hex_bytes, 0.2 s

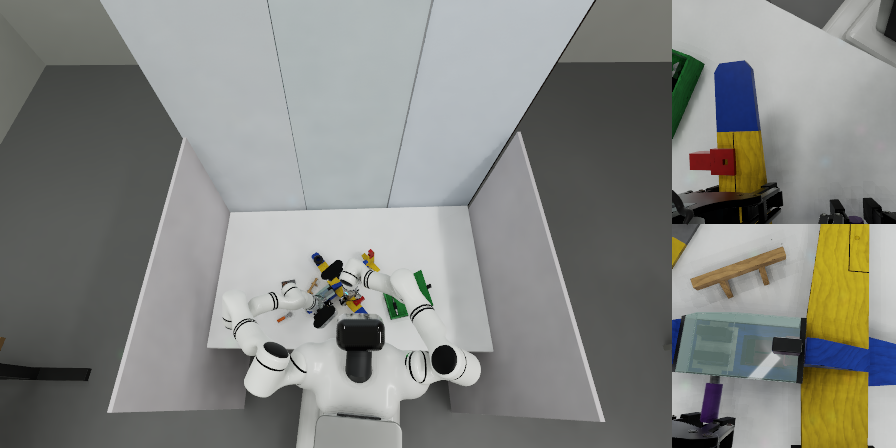R 27 1453 398, 1 100 0, 75 -1 66, 48. L -59 1469 349, 33 94 6, -74 30 -60, 22. Camera 1522, -2 89 46, 100 2 0

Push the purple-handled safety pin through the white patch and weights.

800800800800800800F068217FE7FD800800800A62
